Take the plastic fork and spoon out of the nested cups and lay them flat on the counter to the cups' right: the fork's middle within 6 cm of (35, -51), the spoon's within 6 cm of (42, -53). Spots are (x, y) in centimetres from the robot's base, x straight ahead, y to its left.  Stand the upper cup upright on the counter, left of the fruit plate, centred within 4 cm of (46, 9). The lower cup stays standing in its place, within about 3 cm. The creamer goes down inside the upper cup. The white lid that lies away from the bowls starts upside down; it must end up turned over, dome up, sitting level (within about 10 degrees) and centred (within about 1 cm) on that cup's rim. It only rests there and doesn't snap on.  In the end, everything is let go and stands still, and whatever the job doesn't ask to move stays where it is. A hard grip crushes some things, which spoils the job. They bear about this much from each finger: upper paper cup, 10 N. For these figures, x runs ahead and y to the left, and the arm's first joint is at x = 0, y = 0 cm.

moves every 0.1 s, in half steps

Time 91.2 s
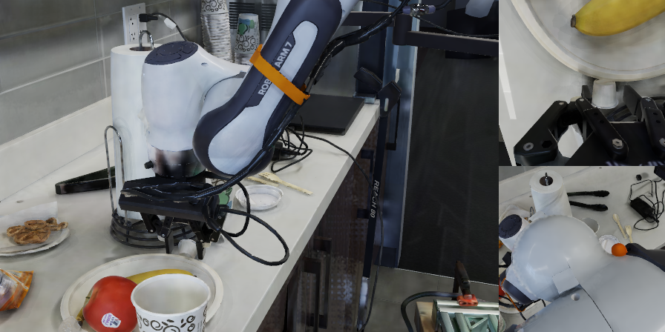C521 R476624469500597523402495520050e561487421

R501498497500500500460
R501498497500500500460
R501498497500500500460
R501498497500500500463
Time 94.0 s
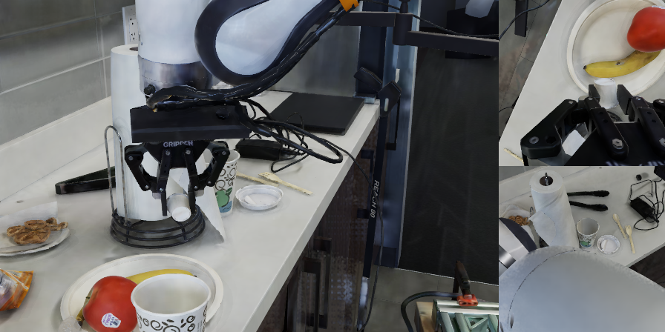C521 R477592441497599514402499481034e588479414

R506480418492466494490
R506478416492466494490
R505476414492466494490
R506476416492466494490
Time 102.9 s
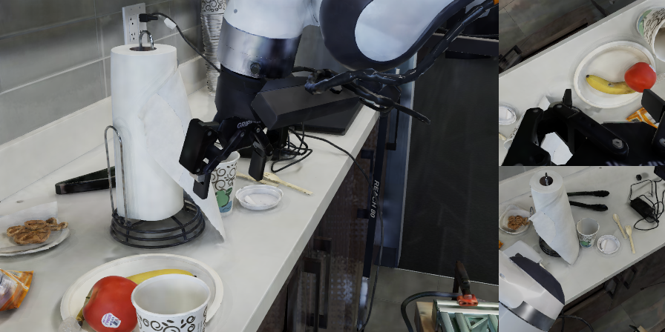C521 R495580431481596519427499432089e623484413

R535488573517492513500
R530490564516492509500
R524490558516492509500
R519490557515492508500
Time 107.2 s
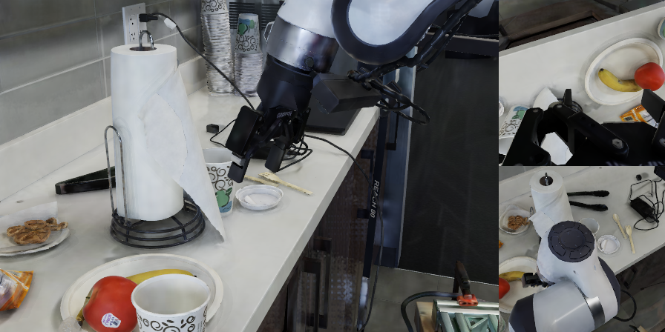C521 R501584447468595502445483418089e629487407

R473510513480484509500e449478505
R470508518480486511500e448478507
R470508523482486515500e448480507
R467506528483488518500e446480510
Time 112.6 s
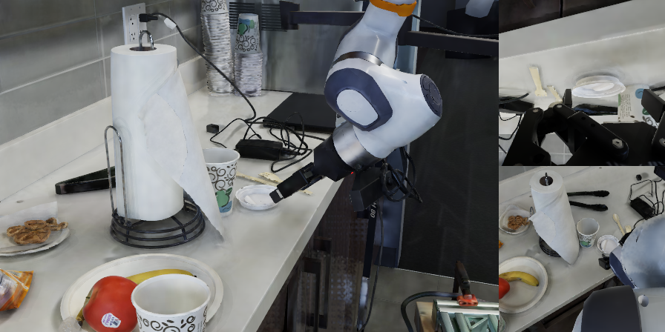C521 R516619518440567544440499420089e577484431

R468552525
R468530525
R466512524
R465504522
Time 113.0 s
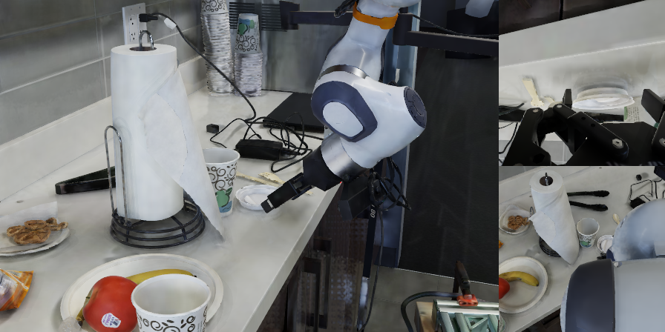C521 R513624521441567544441500420089e571487436

R468502519
R471502514
R476504510
R478504510e475510500
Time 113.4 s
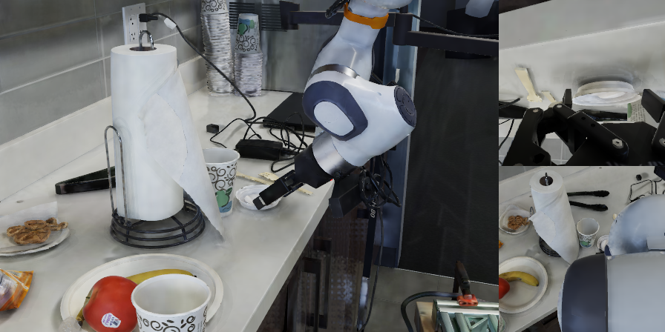C521 R509624524440566545441501419089e568488438

R479504507e474510498
R479504507
R481504506
R491506505
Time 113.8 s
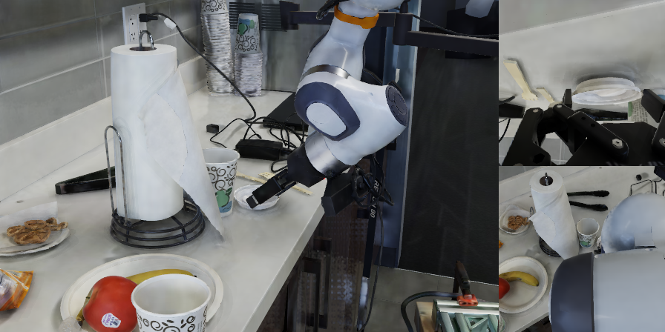C521 R506624525440566545442501419089e565489437

R497506503
R500504500
R501504497
R501504497
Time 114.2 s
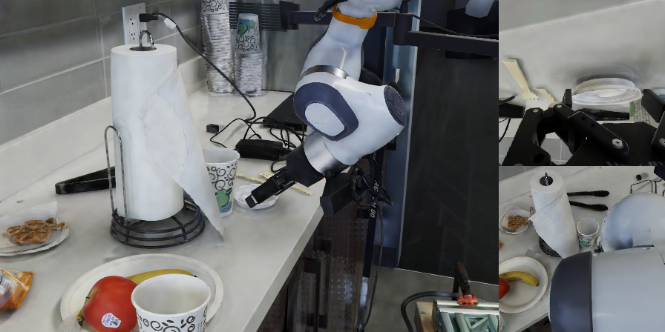C521 R505624526440566545441501419089e565489437

R501504497
R501504497
R501504497
R501504497
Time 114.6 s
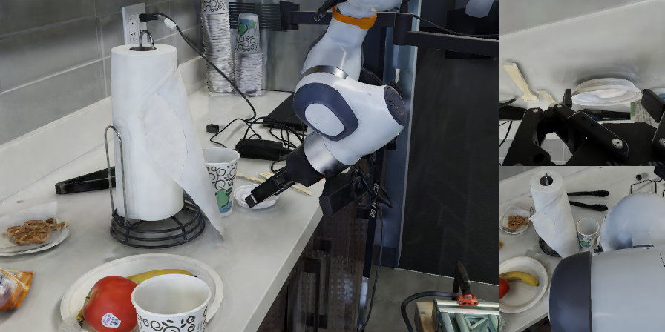C521 R505624526440566544440499420089e565489437

R501502497
hold
hold
hold
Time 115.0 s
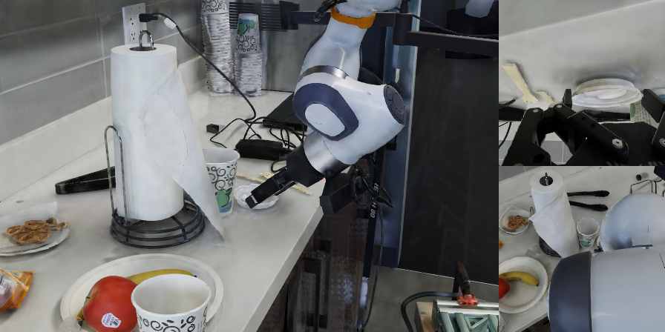C521 R506624526440567544440499420089e565490437

hold
R499500498502498499492
R499500498502498499492
R499502498502498499494
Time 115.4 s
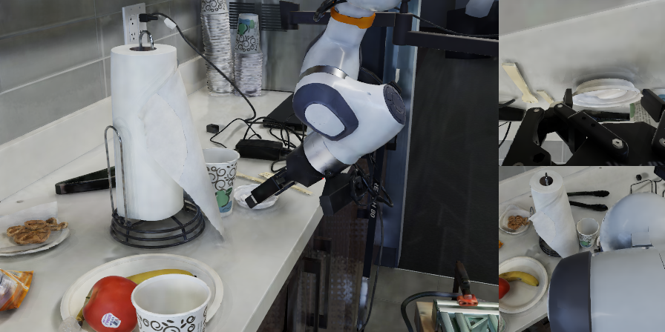C521 R505624526440567544441500419088e565490437

R500502500502498499494
R500500500502498499494
hold
hold
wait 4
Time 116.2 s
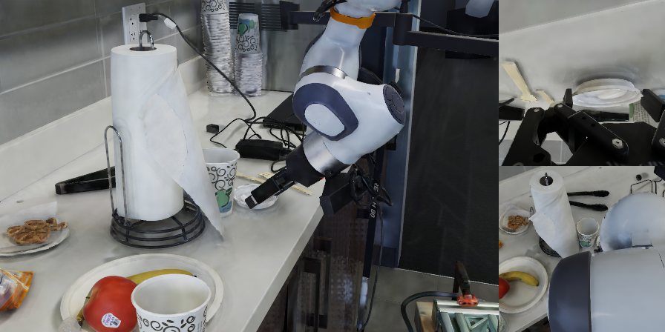C521 R505624526440567544441500419088e565490437

hold
hold
R520478502
R539456504
R558416491497502503490
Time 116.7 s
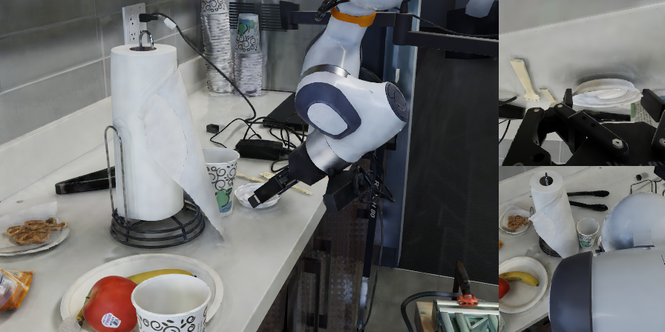C521 R508624527441568543443502418088e567489436

R568378475492504507490
R548352442481502519490
R529374442484502520490
R513376420477500525490
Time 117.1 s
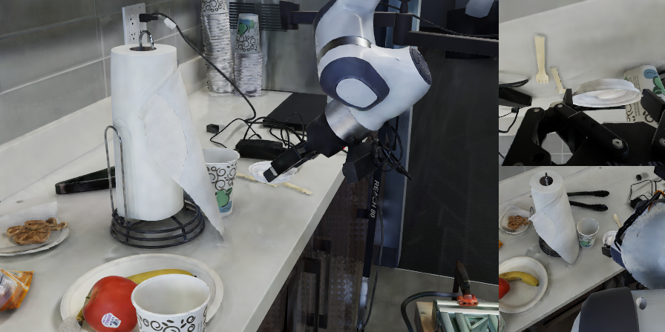C521 R513609523438568538444495418088e580482429

R503380402467498528490
R498374387460496532490
R489378379455496536490
R485388374452496539490
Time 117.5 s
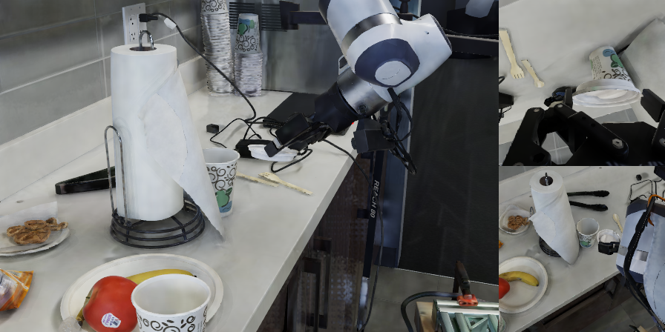C521 R512595510429566523448473419088e596479418

R485416379449494538490
R487440386448494534490
R488460394449494532490
R487470403449496530490
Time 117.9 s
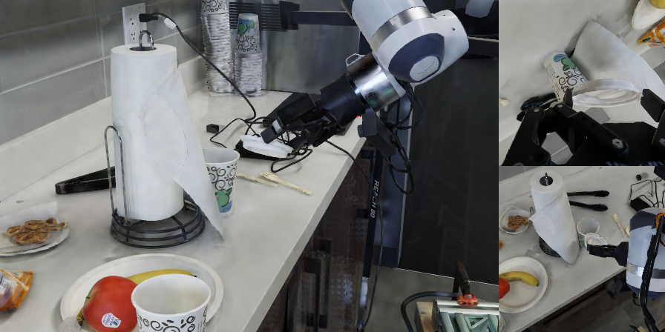C521 R509588494418558504458446427088e608480412

R484474408449496530490
R483474411448494528490
R483474413448494528490
R482474415448494528490
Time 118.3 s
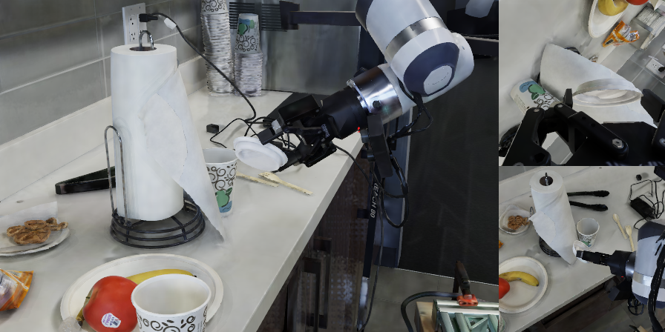C521 R506587481411545488470425441088e610480412

R482476420448494526490
R482478426445494525490
R483482436444496523490
R483484444444496521490
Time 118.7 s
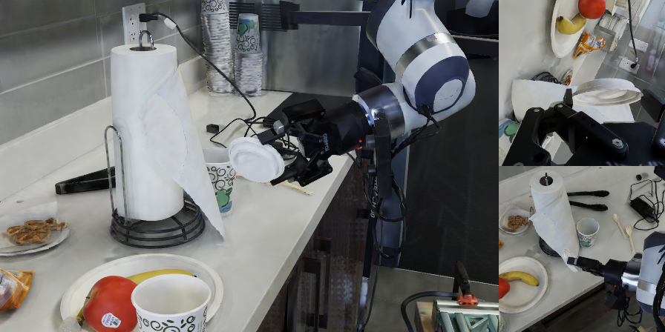C521 R504585468408529473483410461088e608480415

R485488454443496519490
R487490462442496517490
R490492470442498517490
R489494474442498515490
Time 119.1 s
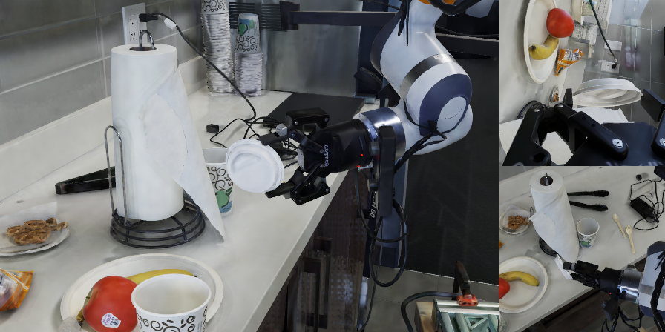C521 R503584460408512464493401486088e600480422

R489494479442496515490
R489496479441496513490
R488498483441494513490
R488498483443494513490
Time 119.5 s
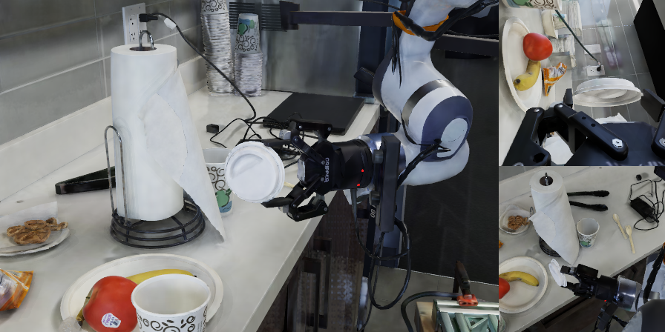C521 R503583453409493459501401513088e587482430

R489500485443494513490
R489500485443494513490
R488502483441492513490
R487502481441492513490
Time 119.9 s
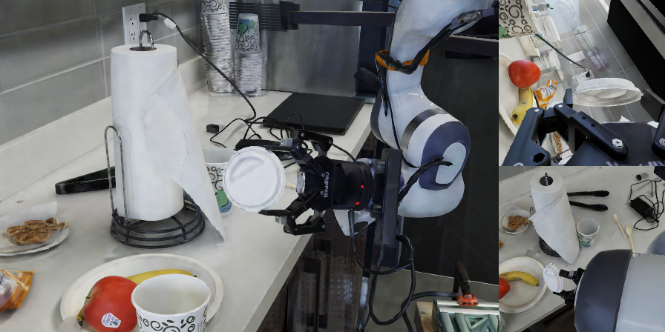C521 R503583448412476460507408539088e571488438

R488502483441492513490
R490502484441492513490
R491498480439494514490
R490496476439494514490
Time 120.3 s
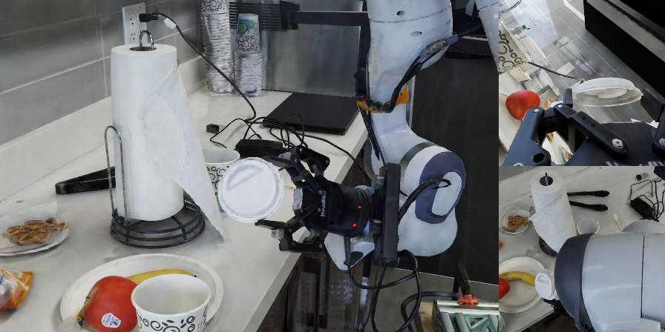C521 R503583441416460464510422562088e558497445

R486490458441494511490
R483486444442494511490
R487484456454498507490
R487480449456498506490
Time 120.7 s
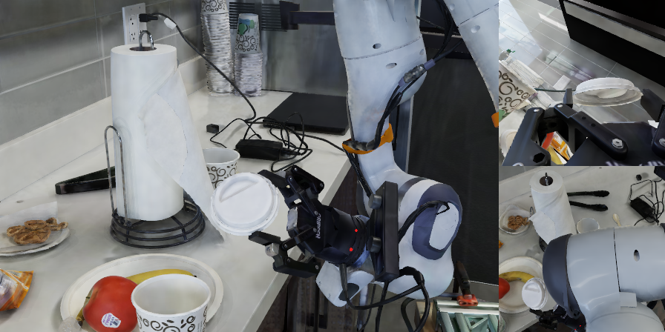C521 R501583431419449471510440579088e548505448

R486478446455498505490
R485476444457498504490
R485476436455498505490
R483476430455496505490
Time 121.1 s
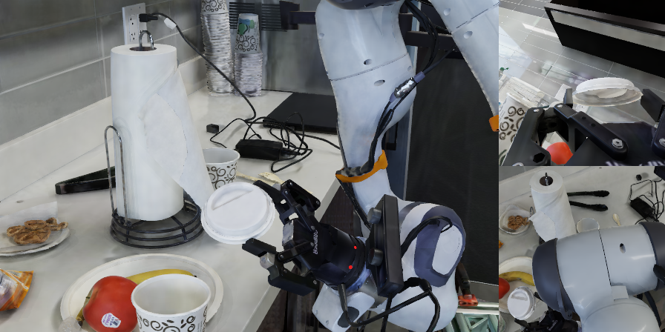C521 R499581420421442479509456589088e543509447

R484478434457496504490e474526498
R485478431457496504490e470530499
R485478431454496503490
R487478441454498503490
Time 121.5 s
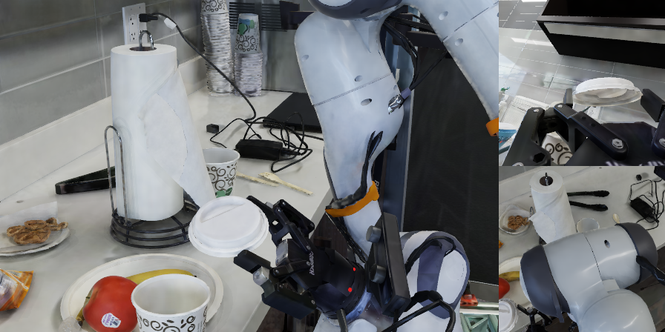C521 R496579406423438487506472596088e538514445

R474494448454498503490
R464506455456498502490
R464510474463500502490
R459520497472500503490e479562532
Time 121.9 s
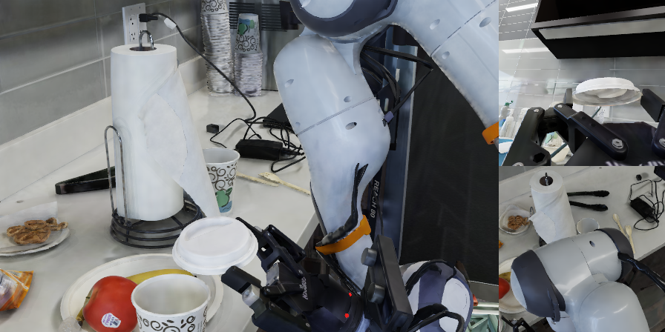C521 R493579396423436494503488599088e532521444

R457526517478502503490e487556538
R456530527482502502490
R460528524484502501490
R463524517486500503490
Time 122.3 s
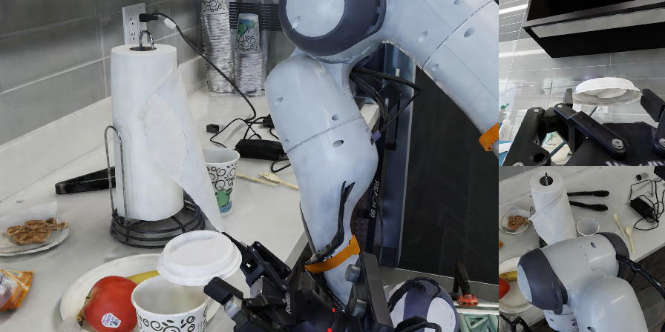C521 R489584397424436499504494600088e530528447

R468518511488500502490
R469514508490498501490
R472512510490498501490
R472510510492498501490
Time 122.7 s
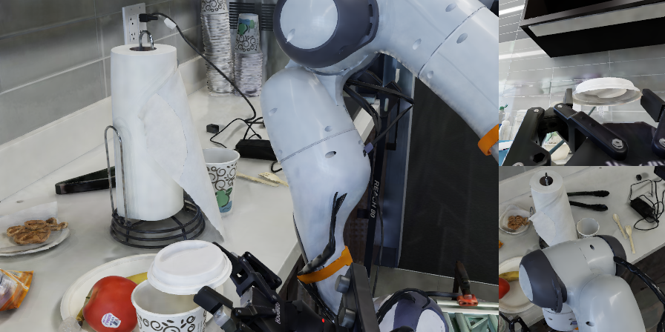C521 R486586397424435500504496600088e528531448

R472510510491498499490
R476506510491498499490e508508518
R482502510492500501490e508504518
R485498511492500501490
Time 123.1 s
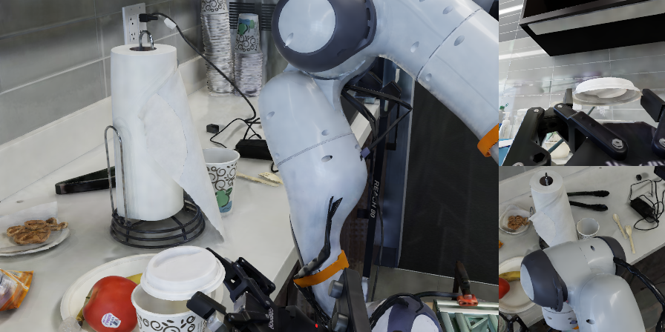C521 R484588397424435501504497600088e528533449

R487496511494500500490
R489494510494500500490
R489494510
R491494510
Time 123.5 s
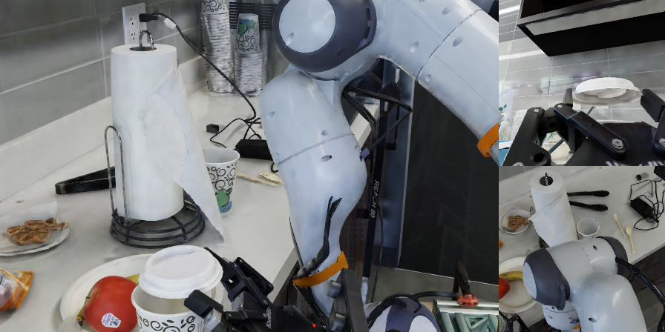C521 R484588397424435502504499600088e528533450

R492498507
R495500504
hold
hold
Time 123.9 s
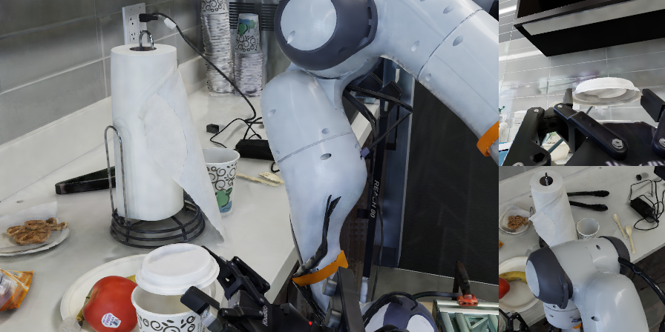C521 R483588399424435503504501600088e529533451

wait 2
R497510497
R495522497
R491528499
R491534499
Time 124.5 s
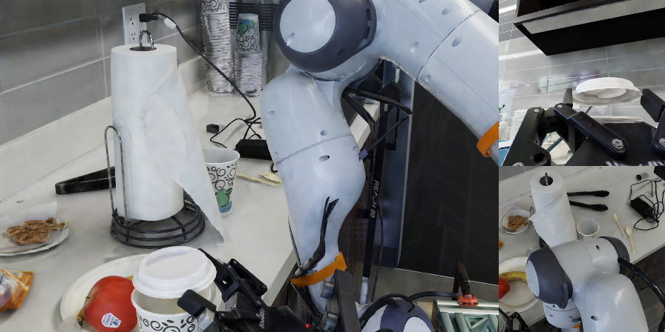C521 R482589399424435503504500600088e529534451

R493534498
R499534496
R501532496
R503530497
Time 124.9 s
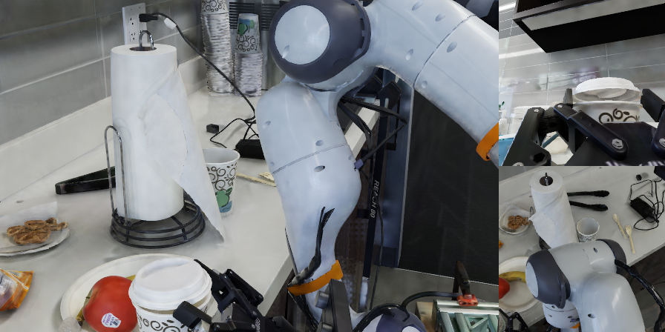C521 R480593399423436503504500600088e527538451

R505526496
R506520498
R508514497
R508508499
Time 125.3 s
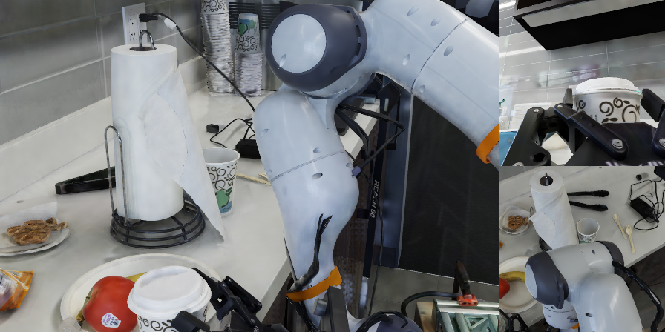C521 R480595398423436503504500600088e527540451

R510504499
R510504499
R510504499
R510502499
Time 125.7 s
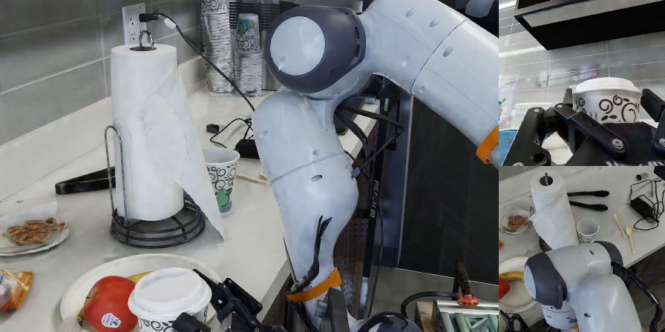C521 R480596398423436503504500600088e526540450

R508500497
R506500498
hold
hold
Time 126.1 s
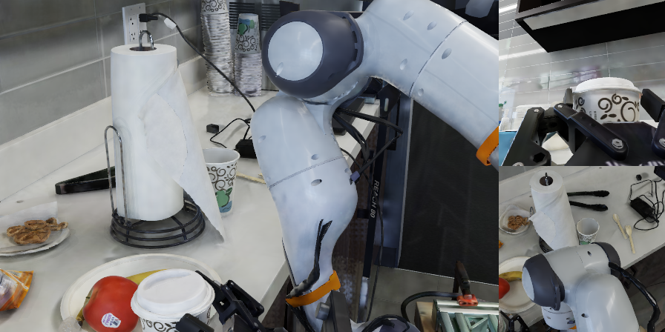C521 R481596398424435503503501600088e525541449

hold
hold
hold
R500498500502500499514
hold
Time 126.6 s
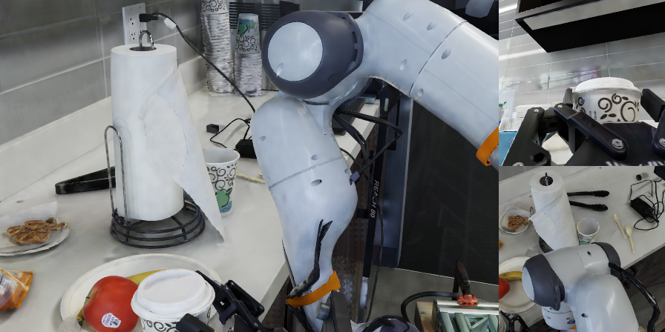C521 R481596398424435503503501600089e525541450

hold
hold
hold
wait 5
R511504501
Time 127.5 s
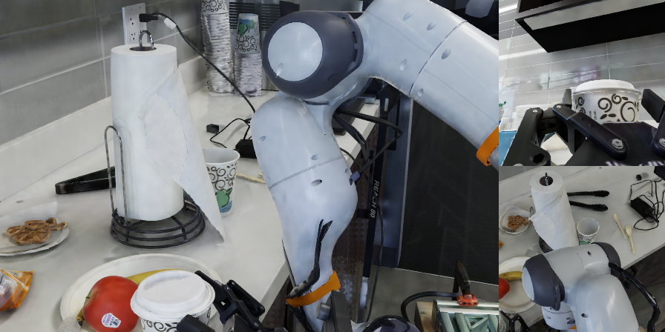C521 R481596398424435503503500600089e525541450

R523508501
R538502500
R548496499
R552464497
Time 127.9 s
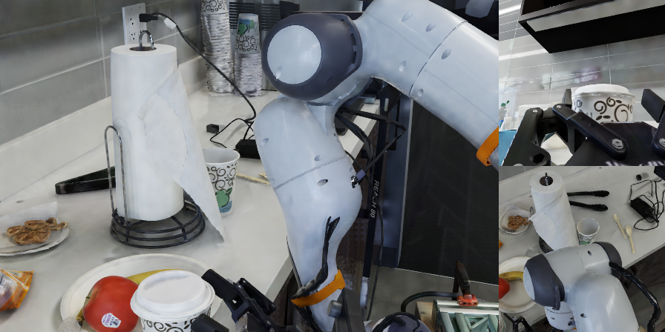C521 R486595399424435501502499600089e526541450

R551434495
R547400495
R540372495
R527392497e554392509
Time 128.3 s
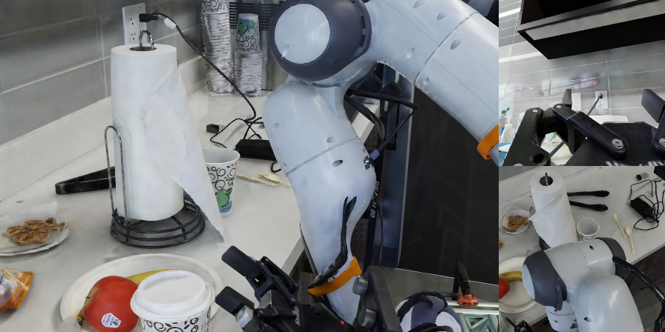C521 R492585397424435503503502600089e528534450

R516426503e544420511
R506464504
R499488503
R497496499
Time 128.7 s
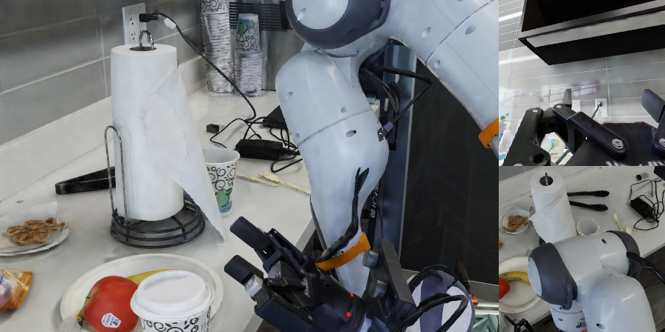C521 R494578398424435502503500600089e533526451

R495498497
R496498499
R494498502
R497498503
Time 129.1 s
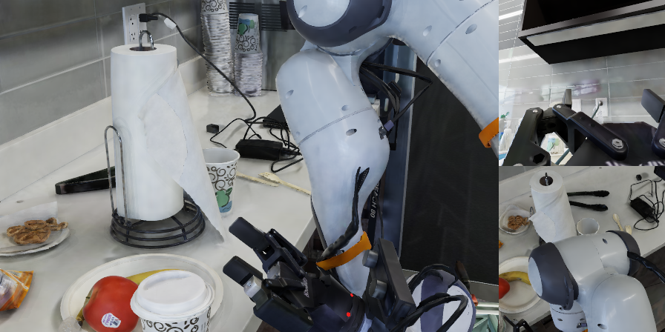C521 R494578397424435502503500600089e533525451

hold
hold
hold
hold
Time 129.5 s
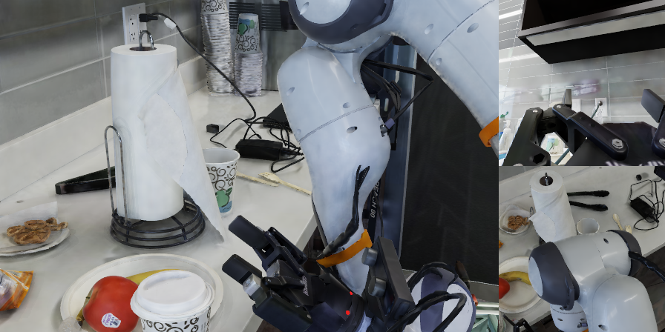C521 R494577398424435502503500600089e533525451

hold
hold
hold
hold
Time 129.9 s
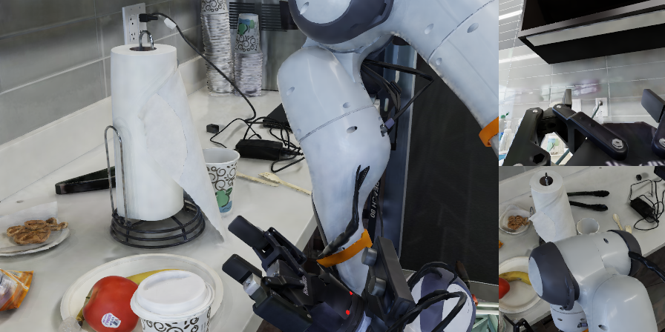C521 R494577398424435502503500600089e533525451

hold
hold
hold
hold
